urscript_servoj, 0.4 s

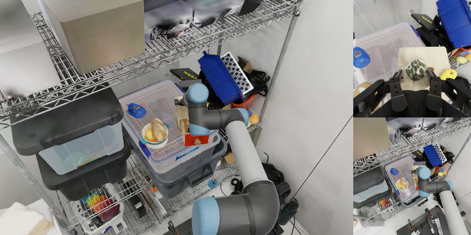R joints -203 -85 91 -134 -88 -1, 663 -125 415, 57 -20 -79, -35 -94 -1, 49. Camera -99 352 1318, 58 -32 -74, -48 -88 1
servoj([-3.5450, -1.4768, 1.5909, -2.3395, -1.5289, -0.0261])
rq_move(109)

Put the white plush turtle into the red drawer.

servoj([-3.6121, -1.4227, 1.2356, -1.4595, -1.4893, -0.1203])
rq_move(229)
